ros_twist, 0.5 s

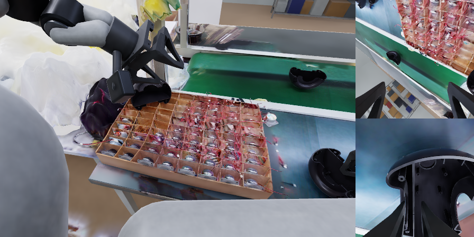R 263 -349 66, 23 6 -97, -30 95 -1, 19. L 394 83 259, 18 -71 -68, 28 70 -65, 73. Base. Camera 62 60 459, 70 0 -72, -1 -100 -1

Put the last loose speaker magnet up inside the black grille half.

right_twist: {linear: {x: 0.070, y: 0.025, z: 0.117}, angular: {x: 0.04, y: 0.02, z: -0.39}}
right_gripper: {position: 0.050}
left_twist: {linear: {x: 0.000, y: 0.000, z: 0.000}, angular: {x: 0.00, y: 0.00, z: 0.00}}
left_gripper: {position: 0.074}
cmd_vel: {linear: {x: 0.000, y: 0.000}, angular: {z: -0.004}}
